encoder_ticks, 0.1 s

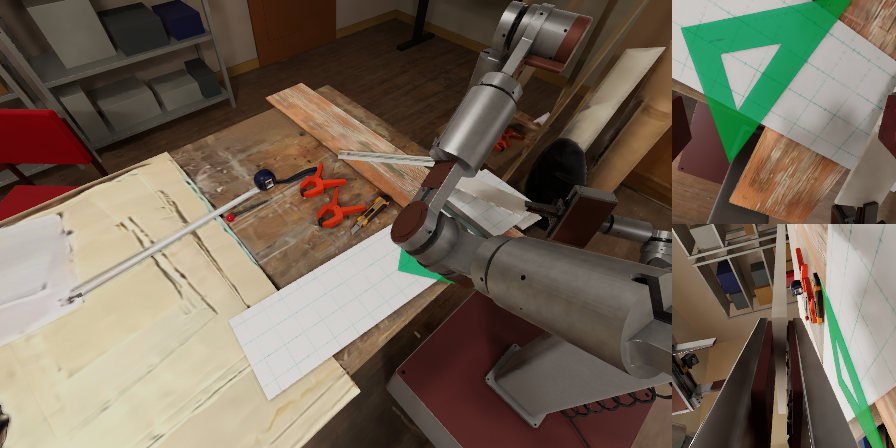R joints 61 -94 -100 -91 133 30 -44, 308 -143 97, 88 48 -4, -14 17 -97, 4. L joints -139 -103 150 -91 -42 121 -104, 450 71 237, 0 0 -100, 43 -90 0, 84. Camera 222 595 725, 46 -39 -79, -64 -76 0
2740,982,915,1014,3564,2392,1545,4,470,873,3756,1010,1569,3427,863,84

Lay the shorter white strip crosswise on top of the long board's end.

2729,982,958,1054,3623,2448,1447,0,470,873,3756,1010,1569,3427,863,84
